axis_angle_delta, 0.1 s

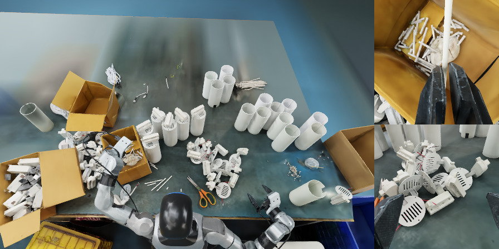R 167 -357 181, 84 46 -29, 46 -88 -6, 82. L 329 292 198, 50 -7 -86, -49 -85 -21, 4. Camera -82 -12 1123, 54 -1 -84, 2 -100 3

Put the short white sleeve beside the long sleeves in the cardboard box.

right position: 0.0 0.0 0.0
left position: 3.6 1.9 -4.7; rotation: 0.73 0.30 0.62 6.4; gripper: 0.0
